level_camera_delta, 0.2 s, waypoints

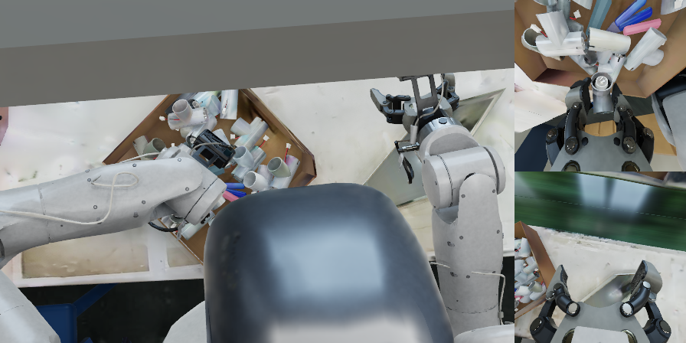R 257 1052 348, -16 60 78, 97 -3 22, 121. L -133 1154 148, -12 99 1, 79 10 -60, 34. Camera 1257, 0 98 18, 100 0 0

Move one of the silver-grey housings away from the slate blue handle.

L498499502500500500485
